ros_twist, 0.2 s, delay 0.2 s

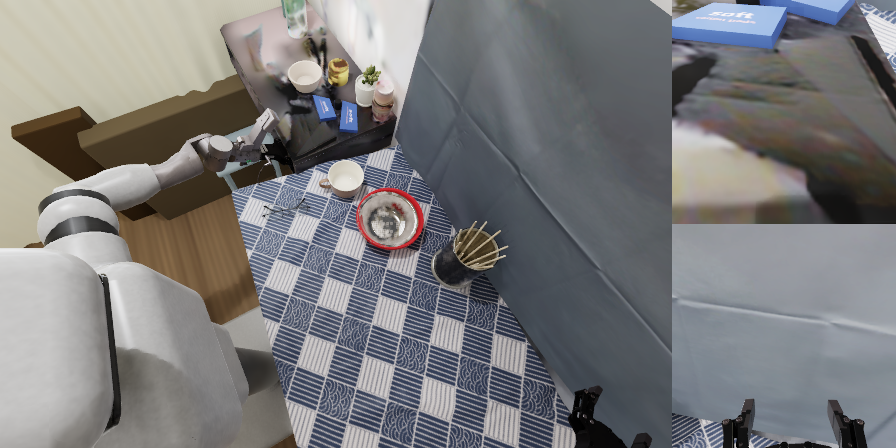R 584 -364 299, 94 12 -31, 15 -99 7, 69. L 417 519 -5, 84 0 -54, 1 -100 0, 70. Camera 245 -99 849, 19 35 -92, 89 -46 0

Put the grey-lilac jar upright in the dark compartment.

right_twist: {linear: {x: 0.000, y: 0.000, z: 0.000}, angular: {x: 0.00, y: 0.00, z: 0.00}}
right_gripper: {position: 0.070}
left_twist: {linear: {x: -0.118, y: 0.009, z: 0.067}, angular: {x: -0.01, y: -0.01, z: 0.00}}
left_gripper: {position: 0.070}
